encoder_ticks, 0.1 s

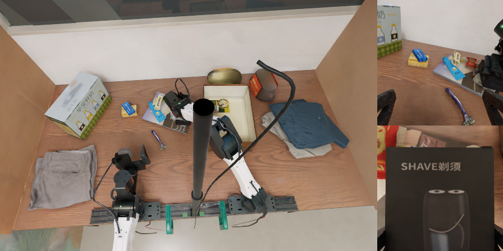R joints 37 138 112 -43 20 42, 473 20 55, 47 -10 -88, -16 -99 2, 81. L joints -3 2 0 -7 -3 -12, 239 250 173, 99 1 -16, 4 -98 19, 94. Camera -104 18 1007, 47 -2 -88, -6 -100 -2
2468,3618,3317,1555,2280,2520,81,2014,2069,2051,1963,2017,1915,94

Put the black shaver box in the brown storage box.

2465,3621,3339,1543,2274,2519,74,2014,2069,2051,1963,2017,1915,94
